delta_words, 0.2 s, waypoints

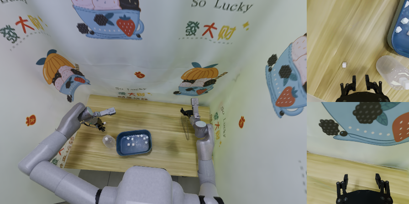R 244 1039 476, -9 60 79, 99 1 11, 70. L -361 1079 364, 13 99 7, 45 0 -90, 25. Camera 1181, 0 89 46, 100 0 0

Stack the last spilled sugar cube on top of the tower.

L left 15 down 31 away 32 tipaway 0 open 1
